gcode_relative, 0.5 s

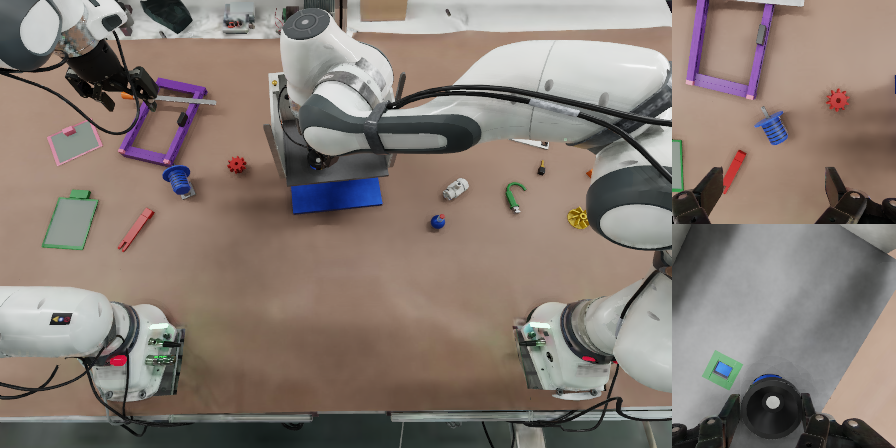R 386 67 221, 0 0 -100, -80 -60 0, 52. L 437 454 332, 0 1 -100, 1 -100 -1, 83. Camera -51 23 935, 35 0 -94, 0 -100 -1

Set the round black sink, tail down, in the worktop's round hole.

T1 G91 G1 X0.7 Y-0.7 Z-9.2 A0.0 B0.0 C0.0 S11.5
T2 G91 G1 X0.0 Y0.0 Z0.0 A0.0 B0.0 C0.0 S82.2
